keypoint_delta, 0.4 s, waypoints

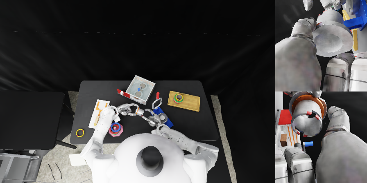R 47 1190 380, -95 -6 29, -21 -57 -80, 82, tips -52 -55 197, -48 -149 196, -18 -80 94, 2 -80 88, 23 -81 82. L -20 1187 405, 91 18 -37, 27 41 87, 66, tips -48 65 197, -48 144 198, -17 77 97, 3 78 91, 24 78 85. Camera 1295, -1 90 45, 100 1 0

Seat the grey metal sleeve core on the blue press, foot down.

R475505509502502504500497497t500499500i500500500 L500500500498497493502504507t500500500
